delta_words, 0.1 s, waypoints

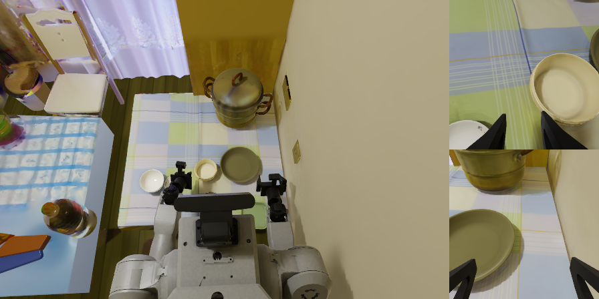R 194 1217 468, -5 38 92, 100 0 5, 89. L -204 1266 505, 19 64 74, 98 -8 -18, 32. Camera 1377, -1 89 45, 100 1 0

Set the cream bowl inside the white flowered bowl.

R close 1 L right 20 down 11 away 24 tipnear 1 cw 1 tipleft 1 close 1
